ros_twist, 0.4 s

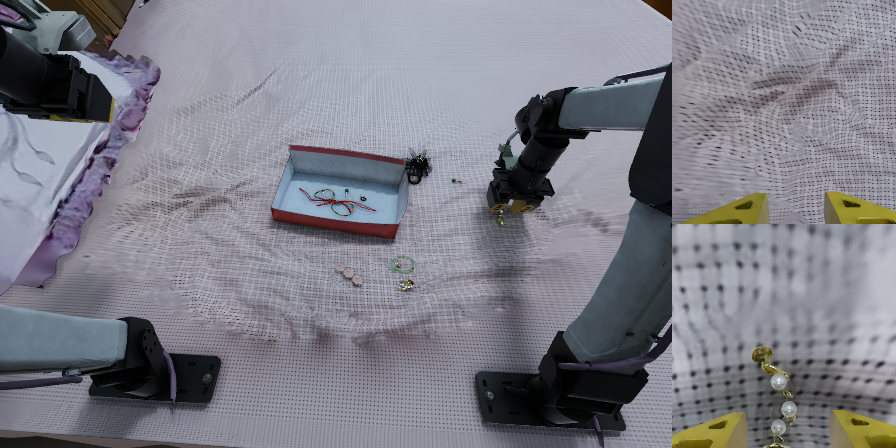R 371 -342 22, 0 -1 -100, -6 -100 1, 33. L 279 360 309, 48 2 -88, 1 -100 -1, 22. Camera -69 -5 548, 59 6 -81, 6 -100 -3

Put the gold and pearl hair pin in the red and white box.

right_twist: {linear: {x: -0.003, y: 0.000, z: -0.016}, angular: {x: 0.00, y: 0.00, z: 0.00}}
right_gripper: {position: 0.033}
left_twist: {linear: {x: -0.001, y: 0.000, z: 0.002}, angular: {x: 0.00, y: -0.01, z: 0.00}}
left_gripper: {position: 0.023}
